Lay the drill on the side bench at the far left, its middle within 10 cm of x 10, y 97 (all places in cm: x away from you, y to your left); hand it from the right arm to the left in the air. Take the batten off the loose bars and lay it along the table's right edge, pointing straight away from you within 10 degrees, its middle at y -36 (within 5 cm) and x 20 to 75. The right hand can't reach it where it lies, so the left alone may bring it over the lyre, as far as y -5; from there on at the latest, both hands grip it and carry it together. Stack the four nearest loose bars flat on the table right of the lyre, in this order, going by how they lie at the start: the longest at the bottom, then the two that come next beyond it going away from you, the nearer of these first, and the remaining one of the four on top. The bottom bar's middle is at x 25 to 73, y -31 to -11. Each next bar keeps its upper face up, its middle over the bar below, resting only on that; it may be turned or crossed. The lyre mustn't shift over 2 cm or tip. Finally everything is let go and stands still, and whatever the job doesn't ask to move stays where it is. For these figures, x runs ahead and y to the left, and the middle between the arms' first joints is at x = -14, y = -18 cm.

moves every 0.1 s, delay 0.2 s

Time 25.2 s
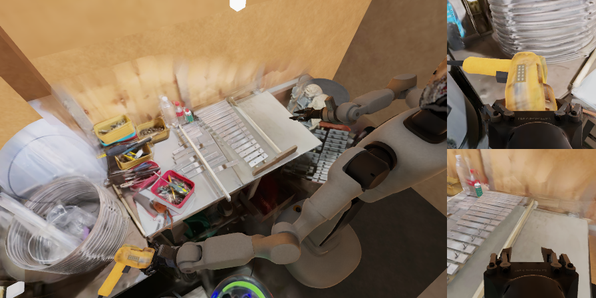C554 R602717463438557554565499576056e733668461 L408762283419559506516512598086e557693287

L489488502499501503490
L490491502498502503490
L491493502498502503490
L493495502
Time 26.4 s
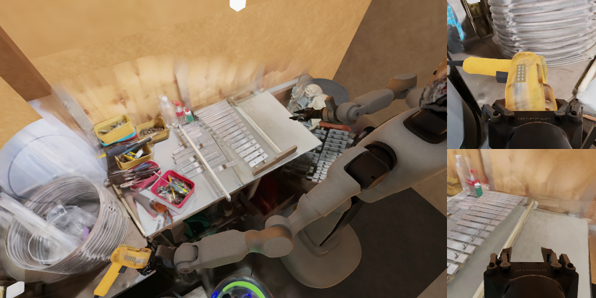C554 R602717463438557554565499576056e733668461 L403762284417555506515512598096e551691292

L503502499
L502502498
L501502499
L501501499
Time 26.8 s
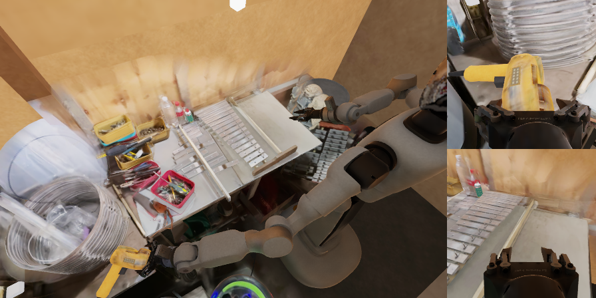C554 R602717463438557554565499576056e733668461 L403762284417555506516513598101e551691292

hold
hold
hold
hold
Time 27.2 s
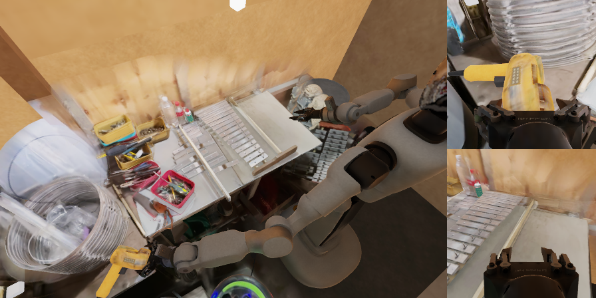C554 R602717463438557554565499576056e733668461 L403762284417556506516514598101e552691291

L506490499
L511479499
L513463503
L511450509501503503500
L514452515502505504500
L516459518503506504500
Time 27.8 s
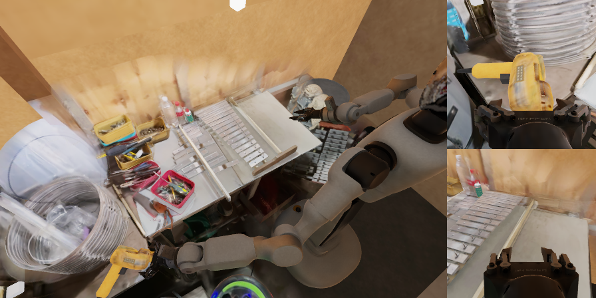C554 R602717463438557554565499576056e733668461 L410756282419558505516514598101e560693284

L518471525504509504500
L518476529504511505500
L519481529505511505500e521497483
L519482529505511504500e519495483
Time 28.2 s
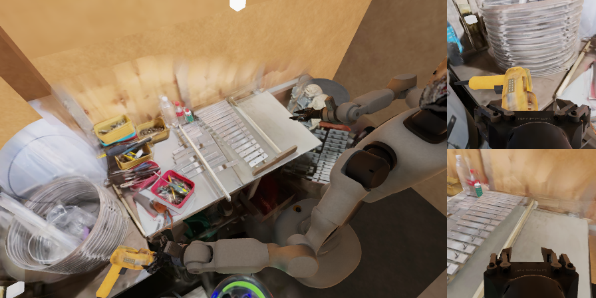C554 R602717463438557554565499576056e733668461 L417744289417554515524510596101e570695276

L520483530504511504500
L520483530505511504500
L520484530505511504500
L519483529505511505500
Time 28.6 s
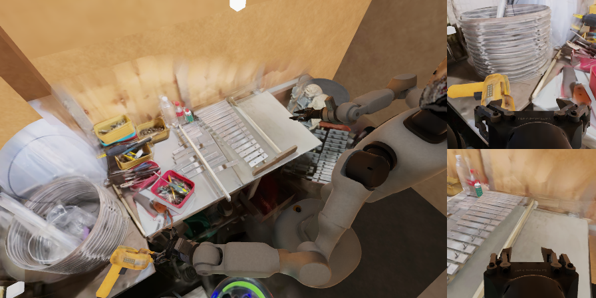C554 R602717463438557554565499576056e733668461 L426739299419549531538505592101e578694271

L519485530504510504500
L518487530503510503500
L516489534502509502494e505496495
L515493535501508501494
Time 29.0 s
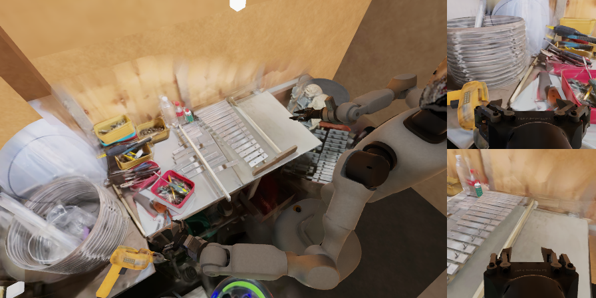C554 R602717463438557554565499576056e733668461 L435735310422544545550502586101e584695268

L514496537500508500490
L513496537500507499494
L512497538499507499491
L512496538499507500493
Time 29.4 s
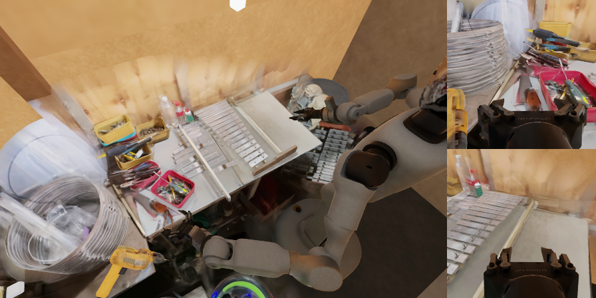C554 R602717463438557554565499576056e733668461 L441734322427543553559501581093e585694267

L512496538499507500490
L512497538500506500493
L511496538500507500490
L512496538499507500493e491494498
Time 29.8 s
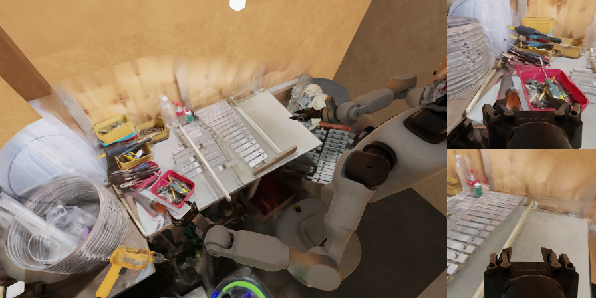C554 R602717463438557554565499576056e733668461 L447735336433546558566501575082e585694267

L512496537499507500491e490492498
L513498538499507499494
L513498536499506499490
L512496538499507500493
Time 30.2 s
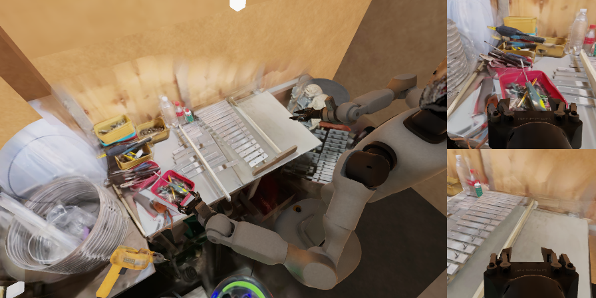C554 R602717463438557554565499576056e733668461 L452735349439548563572501569072e582693267

L513496538499507500490
L512496537500507500493e486491500
L513497537500506499490e484490500
L513499536498506499493
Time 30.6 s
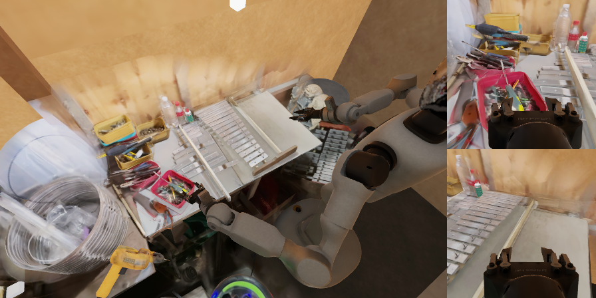C554 R602717463438557554565499576056e733668461 L457735363445550567578501563061e578692268

L514501537498506499493
L512500537498505499500
L512504535496504497500e478489506
L512505535495503497500e473485506
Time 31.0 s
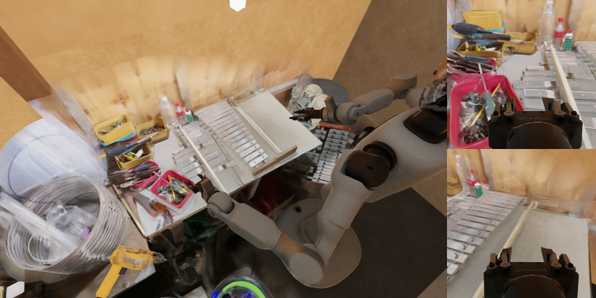C554 R602717463438557554565499576056e733668461 L462737376451553569582501557052e572689270

L512508534493502497500
L514511534493502496500
L513507536494502496500e471486515
L511506533495502496500e470481513
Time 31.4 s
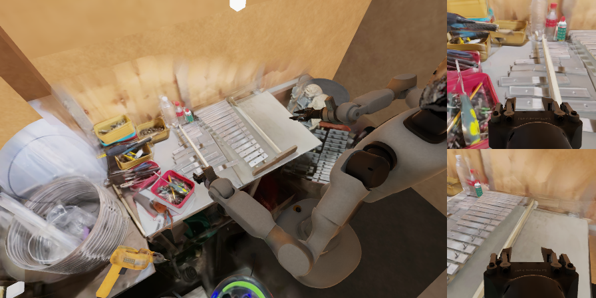C554 R602717463438557554565499576056e733668461 L468743390457564564583501555050e562685274

L507503521496502498500
L505504516497501498500
L505504516497501498500e481483509
L504502517e479477507
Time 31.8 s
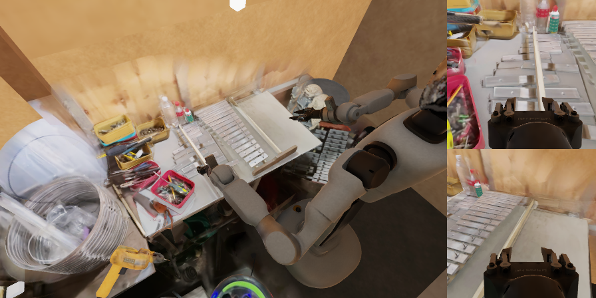C554 R602717463438557554565499576056e733668461 L472745398461569561584500554050e554681279

L502501512498501500500
L503503507
L500498508499500500500e487483505
L500499507e484477505
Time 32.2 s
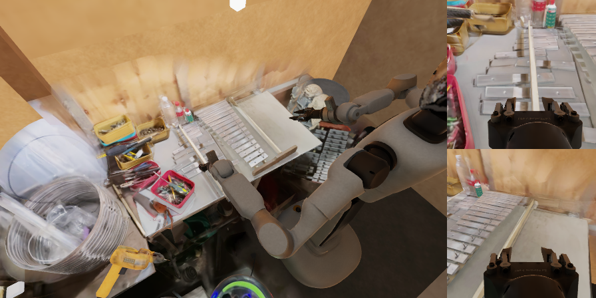C554 R602717463438557554565499576056e733668461 L474747403463572559585500553050e548676282

L500498507498501500500
L502501507
L500499508
L501500507499500499500e486478507
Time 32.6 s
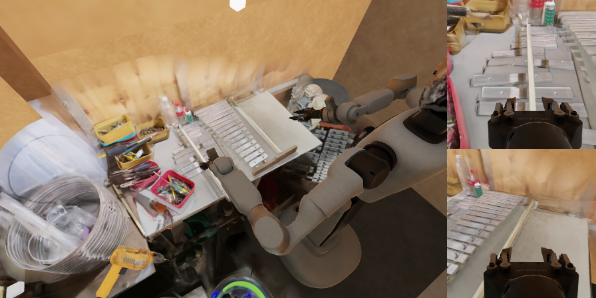C554 R602717463438557554565499576056e733668461 L475748405464574557585501553050e543670284

L501499505e484471506
L497496502
hold
L499498502
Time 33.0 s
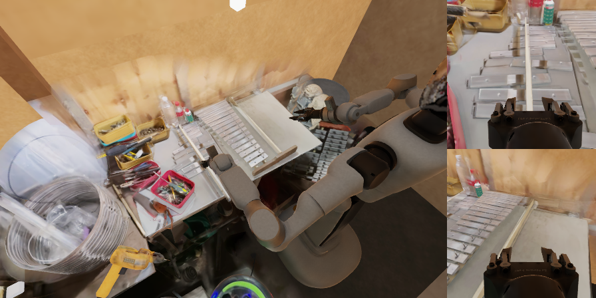C554 R602717463438557554565499576056e733668461 L475749407465575556585500553050e540665286

L498497502
L499498501
hold
hold
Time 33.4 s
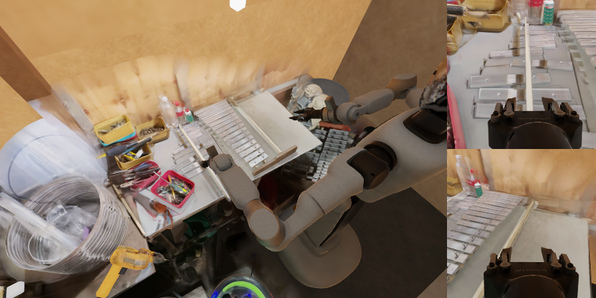C554 R602717463438557554565499576056e733668461 L475749407464575556585500553050e539664287

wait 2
L497504507
L494508513
L491516518501501500500e494513519
L488520520e494516523
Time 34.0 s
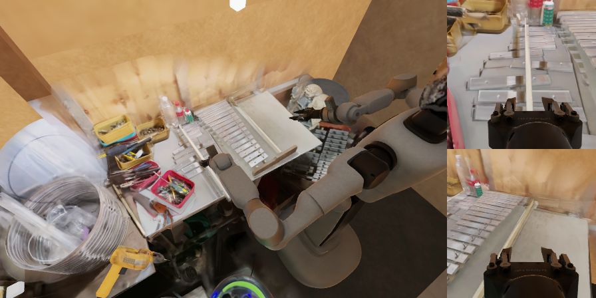C554 R602717463438557554565499576056e733668461 L474749409464574556585501553050e539666288

L486524517
L487525517
L489523514
L490519512e496508520
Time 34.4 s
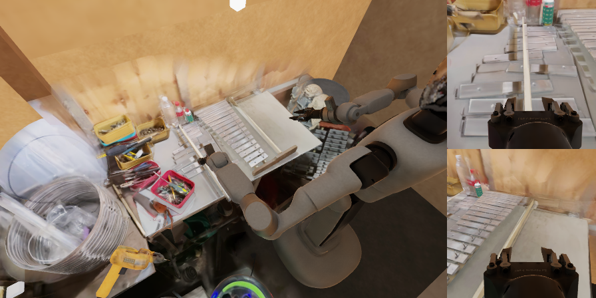C554 R602717463438557554565499576056e733668461 L470758419465574558586501552050e538674298

L492513508e494500515
L494509504
L497505502499500500460
L500503501499500500460
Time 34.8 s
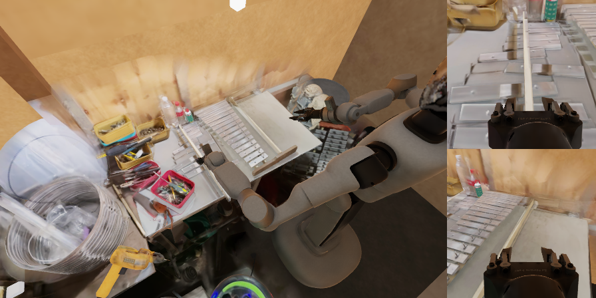C554 R602717463438557554565499576056e733668461 L467763422465574557585500552050e537678304

L500500501500500500460
L500501500500500500479
L500501500500500500487
L500501500500500500487
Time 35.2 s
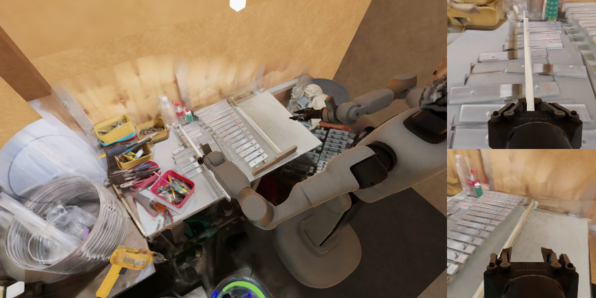C554 R602717463438557554565499576056e733668461 L467764423465574557585501552013e537678305

L500501500500500500487
L500493500
L500484500
L500475500
L500470502e492477493
L501472502e491476494
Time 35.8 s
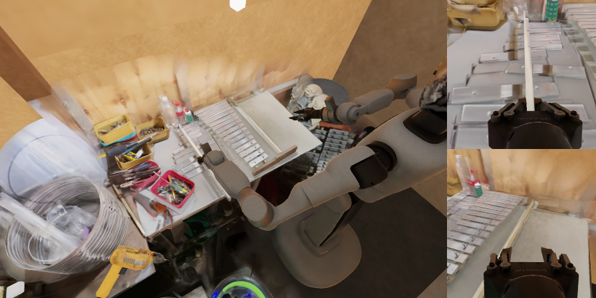C554 R602717463438557554565499576056e733668461 L467761422465575556585501552013e536676304

L500474502
L501486502
L500494502
L500497501
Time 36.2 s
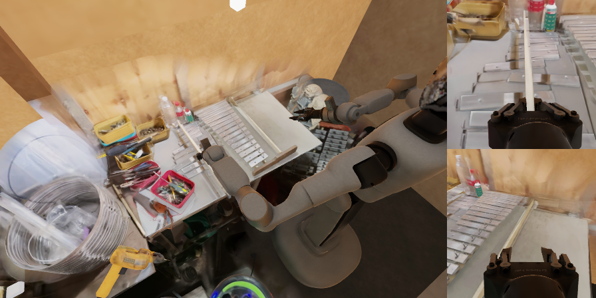C554 R602717463438557554565499576056e733668461 L467752422465575557585501552013e534669302

L500497501
L500497501
L499498501
hold
hold
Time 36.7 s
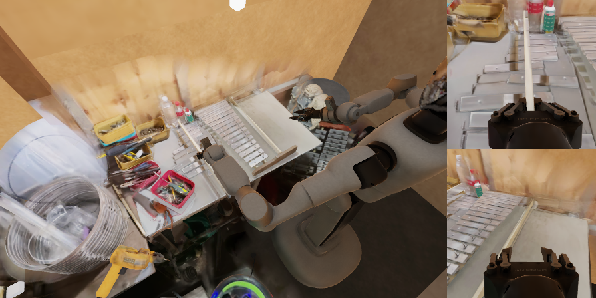C554 R602717463438557554565499576056e733668461 L467751422465574557585501552013e534669302

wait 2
L507496502
L514493503500498500490
L524490505
L530488507500499500490e498486494
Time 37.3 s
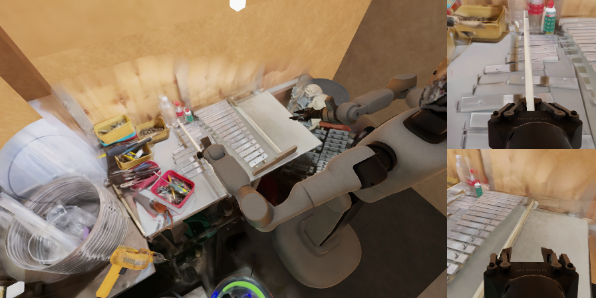C554 R602717463438557554565499576056e733668461 L468749423463574556584501554013e534668301

L532486508500498500490e497484495
L534485509500499500490
L535486509500499500490
L534486509501498500490
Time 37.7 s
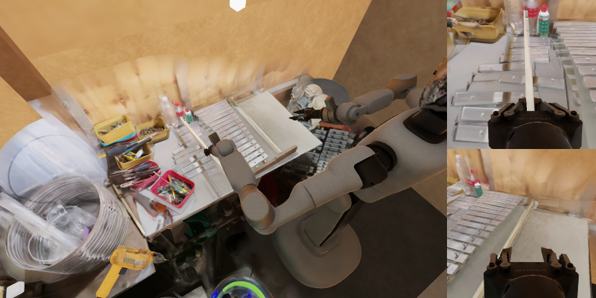C554 R602717463438557554565499576056e733668461 L478745424461574555582501557013e533664299

L534487511501498499490
L533489513500499500490e498501505
L533493517500498500490e498508511
L532496520
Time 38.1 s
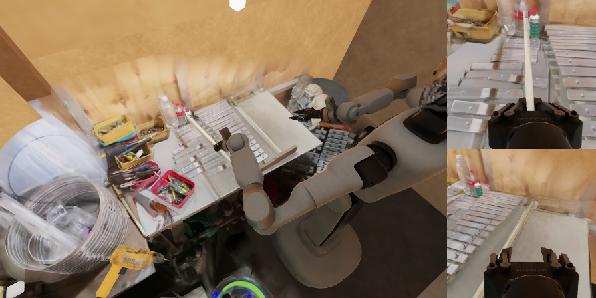C554 R602717463438557554565499576056e733668461 L490739427459574553580501560013e533664299

L532499523501498499490
L529499523501497499490
L531500524501498499490
L530500523500498500490e500516526
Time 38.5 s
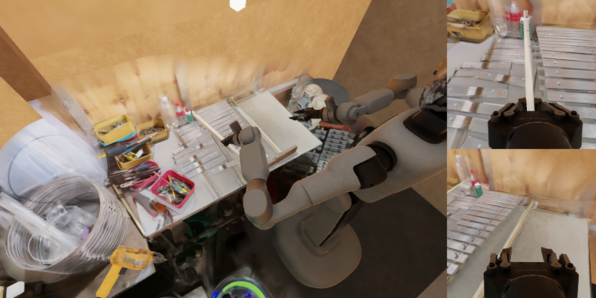C554 R602717463438557554565499576056e733668461 L501738435457574551577501564013e534671305

L530500523500498500490e500513528
L529499523500498500490
R495501495 L529501523500497499490
R489501490 L529501523500497499490
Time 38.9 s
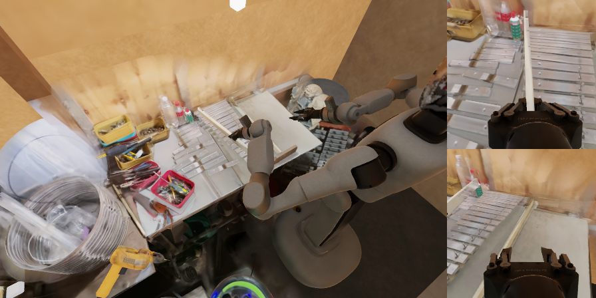C554 R602717463438557554565499576056e732668461 L512738443455574549574501567013e535679316

R482504484 L528501523500497500490e505512531
R478506481 L527501522500497500490e504508531
R476506478 L527500522500498500490
R475506478 L527501522500497500490
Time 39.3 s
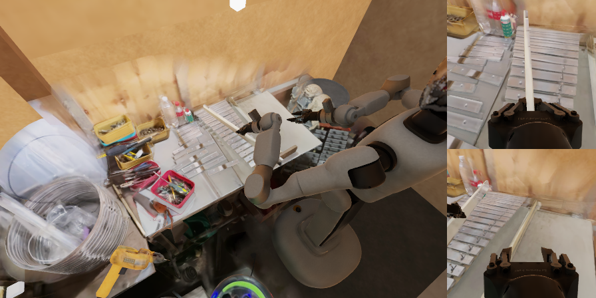C554 R597717459438557554565499576056e725670462 L524738452453574547571501570013e538686328

R474506478 L527502522500497500490
R474506478e466521491 L528502523500497500490e510507533
R476506480e470521489 L525501521500497500490e509504532
R478508481 L524500520500498500490
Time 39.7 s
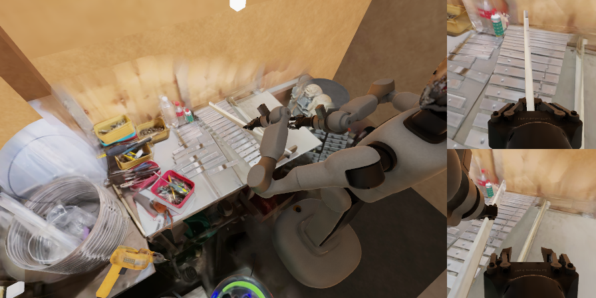C554 R587719450438557554565499576056e710676462 L535738461450574545568501573013e543691341

R482510487 L520501516500498500490
R485513492 L517502514
R492519498 L508502507
R495520500 L502501502
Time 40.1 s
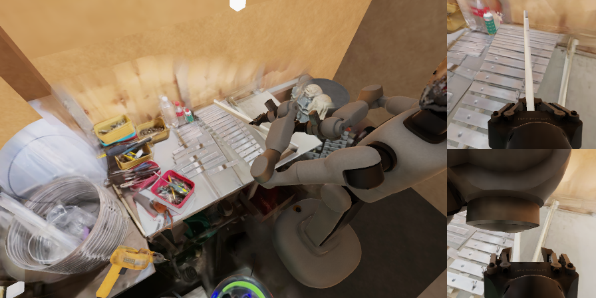C554 R578721443438557553565500576056e700682458 L544737468449574544565500576013e547693352

R499515500 Le494492503
R500512500e504509495 Le493490504
R500512500e505510494
R501514501
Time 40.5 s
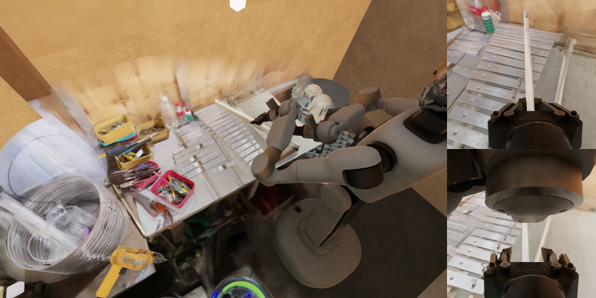C554 R576727443438557554565499576056e698685457 L545738469449574543565500576013e547693354

R501510502
R501507501 Le494490503
R501507501 Le492488504
R501507501 L498499500
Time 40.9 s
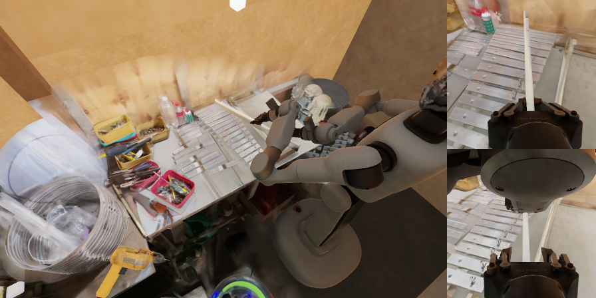C554 R576731443438557553565500576056e699687455 L546738469449574544565500576013e546692355

R501508501
R501508501e505508495
R501507501e505508495
R502505501499500499460 Le494490504
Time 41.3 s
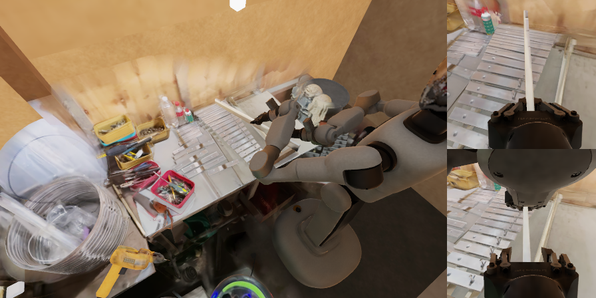C554 R576733443438557553565500576056e699688455 L545738470449574544565500576013e545689355

R501501502500500500460 Le494490504
R501500502500500500460
R500500500500500500473
R501501501500500500486
